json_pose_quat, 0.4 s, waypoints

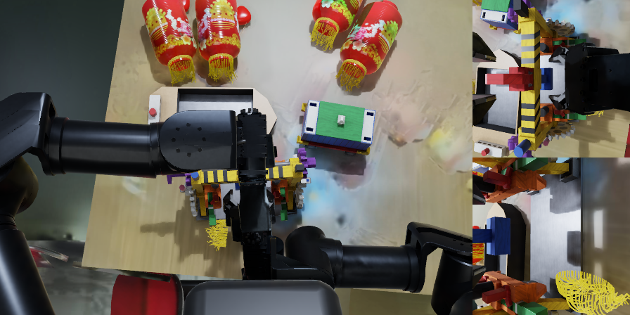R 320 -6 151, 68 4 -73, -6 100 0, 64. L 368 -2 297, 17 0 -99, -5 100 -1, 36. Camera 155 20 1162, 24 0 -97, 0 -100 0
{"right": {"position": [0.320, -0.006, 0.151], "rotation": [0.364, -0.029, 0.931, 0.011], "gripper": 0.064}, "left": {"position": [0.368, -0.002, 0.297], "rotation": [0.084, -0.028, 0.996, -0.001], "gripper": 0.036}}

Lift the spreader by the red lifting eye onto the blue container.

{"right": {"position": [0.307, -0.006, 0.163], "rotation": [0.362, -0.028, 0.932, 0.013], "gripper": 0.065}, "left": {"position": [0.369, -0.002, 0.298], "rotation": [0.084, -0.024, 0.996, -0.001], "gripper": 0.038}}
